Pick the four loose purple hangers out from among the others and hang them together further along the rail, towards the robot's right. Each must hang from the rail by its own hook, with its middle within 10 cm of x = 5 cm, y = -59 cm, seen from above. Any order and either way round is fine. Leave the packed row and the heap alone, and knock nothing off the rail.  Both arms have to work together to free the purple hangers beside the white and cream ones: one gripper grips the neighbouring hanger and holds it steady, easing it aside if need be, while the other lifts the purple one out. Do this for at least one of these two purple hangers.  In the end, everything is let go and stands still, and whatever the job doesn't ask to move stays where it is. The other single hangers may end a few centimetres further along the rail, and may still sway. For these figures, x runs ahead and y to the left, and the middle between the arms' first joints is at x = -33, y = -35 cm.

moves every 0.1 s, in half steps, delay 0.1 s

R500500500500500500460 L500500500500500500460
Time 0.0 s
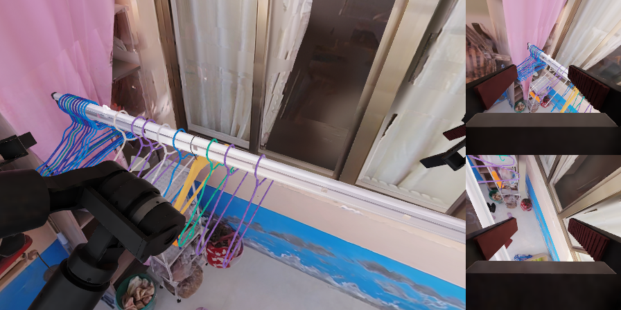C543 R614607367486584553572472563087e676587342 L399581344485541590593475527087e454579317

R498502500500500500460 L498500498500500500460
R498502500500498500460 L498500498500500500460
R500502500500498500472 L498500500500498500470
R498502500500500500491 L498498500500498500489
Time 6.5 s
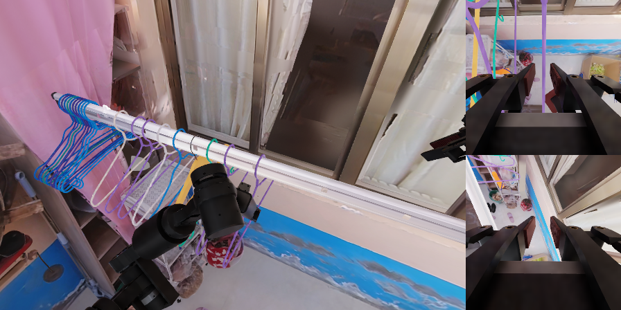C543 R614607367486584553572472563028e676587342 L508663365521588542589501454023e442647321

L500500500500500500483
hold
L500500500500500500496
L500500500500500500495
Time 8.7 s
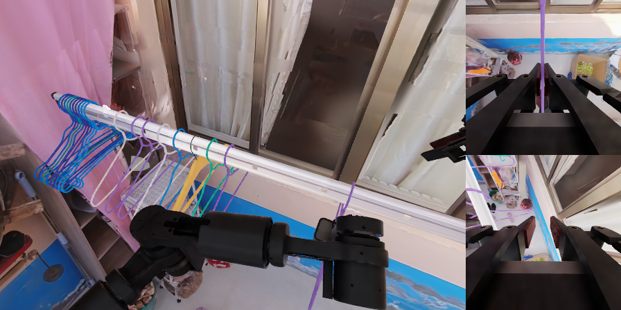C543 R614607367486584553572472563028e676587342 L561661338521589541589500455005e466604314

L516498500e512482488
hold
hold
hold
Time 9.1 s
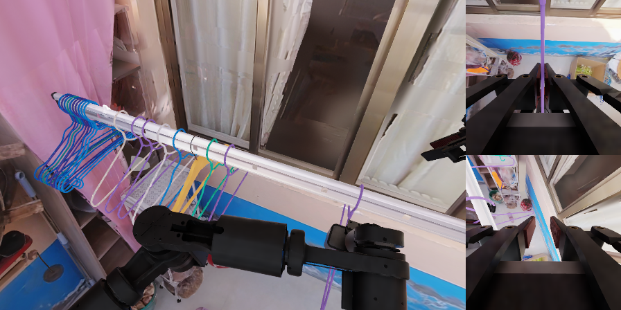C543 R614607367486584553572472563028e676587342 L565662337521588542590499457005e469599311

hold
L500500500500500500524
L500500500500500500524
L500500500500500500521
L500500500500500500505
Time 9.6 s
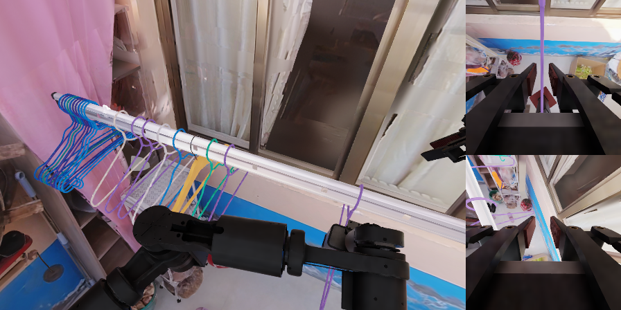C543 R614607367486584553572472563028e676587342 L565662337521588542590499457025e469599311

hold
hold
hold
L492478489
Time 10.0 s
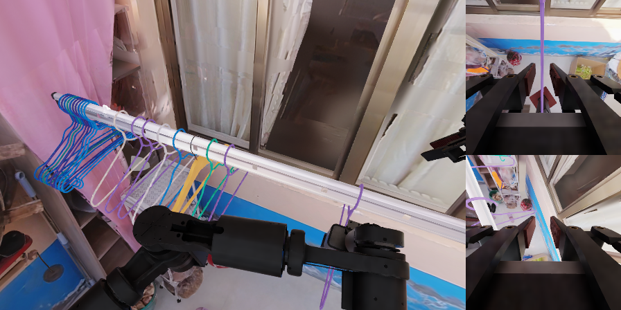C543 R614607367486584553572472563028e676587342 L565662337521588542590499457027e469598311

L485456478
L478442472
L470436473e474434498
L458430471e463426503
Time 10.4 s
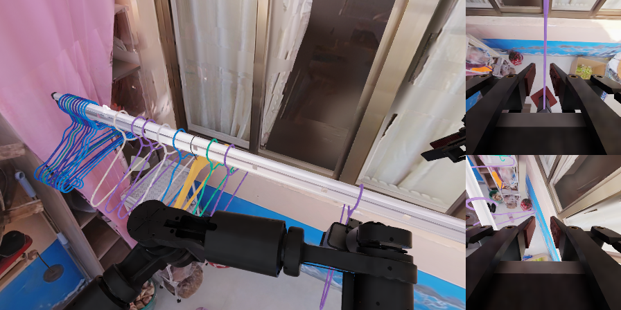C543 R614607367486584553572472563028e676587342 L561653333520588542590500457027e467593311

L449422474
L439424475
L431426474
L423426474e440446509
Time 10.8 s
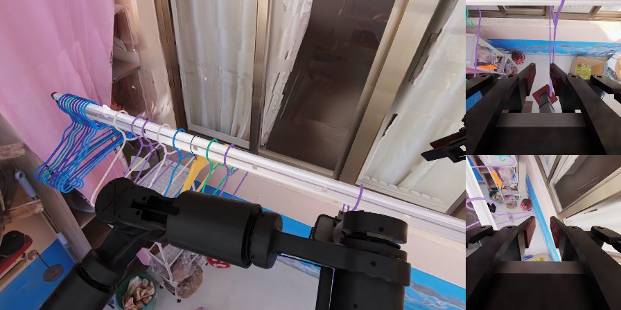C543 R614607367486584553572472563028e676587342 L550638327520588543591500457027e459581312

L421430476e436446507
L420436480
L424442483
L457466492
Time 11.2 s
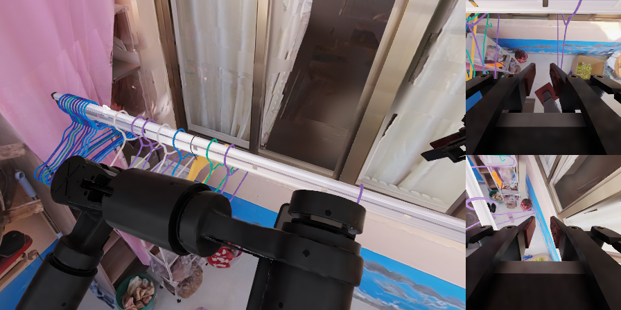C543 R614607367486584553572472563028e676587342 L533625322520588543590501457027e448573314

L488490498
hold
hold
hold
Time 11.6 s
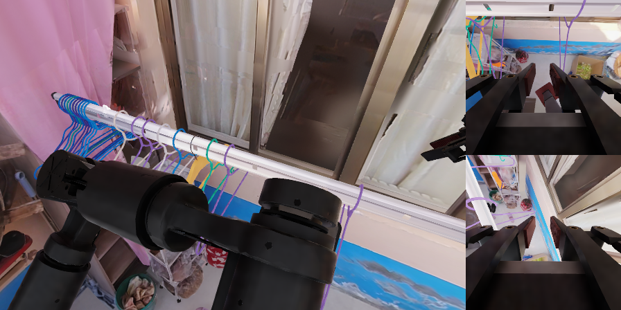C543 R614607367486584553572472563028e676587342 L529621321520588543590500457027e444571315

L497500508498502498500e489506508
L487506530493506493500e459522528
L473512563488508486500e420544551
L452520590487508480500e382568561
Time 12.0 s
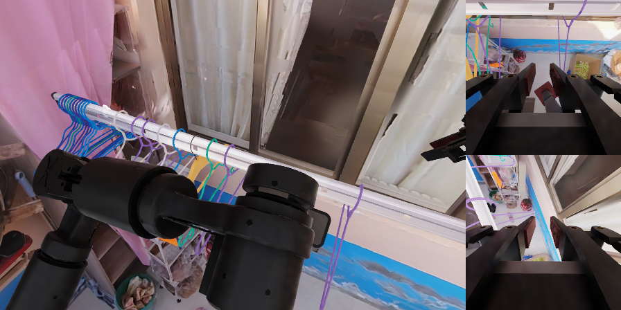C543 R614607367486584553572472563028e676587342 L528623325524589539589496454027e437575318

L427532609487506476500e350588559
L404544617491504476500e330600540
L383554618497502479500e320606514
L368560612503498482500e320602487
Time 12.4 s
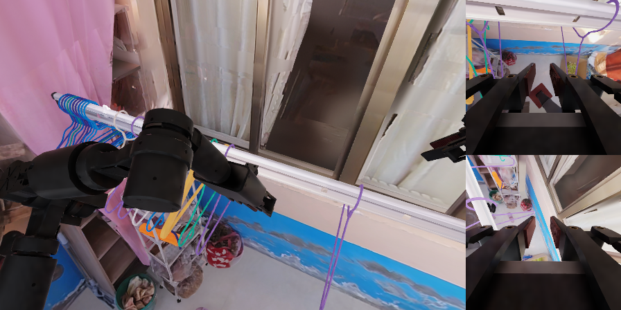C543 R614607367486584553572472563028e676587342 L512630347541586531583479448027e408592327

L363562591506496487500e334586463
L373560568507494493500e360568451
L396548547507494497500e396544452
L436530525e440524467
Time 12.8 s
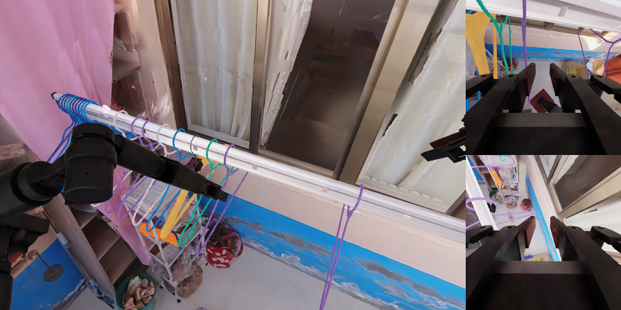C543 R614607367486584553572472563028e676587342 L488641364547580536581475448027e377608322

L472512510e478508487
L494502501
hold
hold
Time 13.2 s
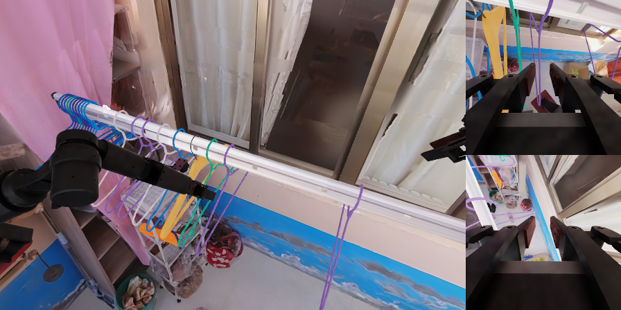C543 R614607367486584553572472563028e676587342 L481643366547580537582476448027e372610319

hold
L508528511499496510500e530498517
L527586534497488532500e594494548
L540616546503484547500e644488564
L533586535508488540500e623490544
L518536513505498519500e560494519
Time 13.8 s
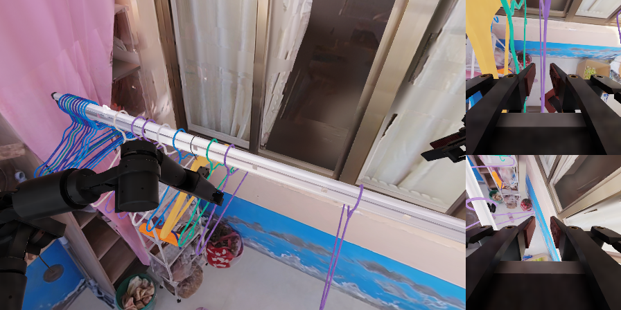C543 R614607367486584553572472563028e676587342 L487659373525588541590495456027e388609326

L508506501
L500500500
hold
hold
L500500500500500500472
